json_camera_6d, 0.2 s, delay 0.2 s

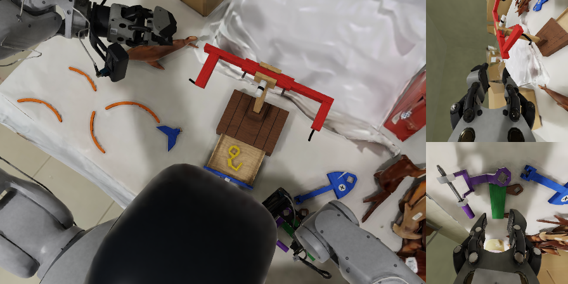R 214 219 1146, 0 23 97, 75 -65 15, 46. L -84 -206 936, 97 12 23, -26 47 85, 27. Camera 1221, 0 -23 -97
{"right": {"position": [0.214, 0.219, 1.146], "rotation": [-0.664, -0.728, 0.169, 0.747, -0.648, 0.148], "gripper": 0.046}, "left": {"position": [-0.084, -0.206, 0.936], "rotation": [0.002, 0.877, -0.481, -0.261, 0.465, 0.846], "gripper": 0.027}}

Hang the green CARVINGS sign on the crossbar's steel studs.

{"right": {"position": [0.214, 0.228, 1.187], "rotation": [-0.656, -0.734, 0.174, 0.754, -0.638, 0.155], "gripper": 0.046}, "left": {"position": [-0.084, -0.206, 0.937], "rotation": [0.002, 0.877, -0.481, -0.261, 0.465, 0.846], "gripper": 0.027}}
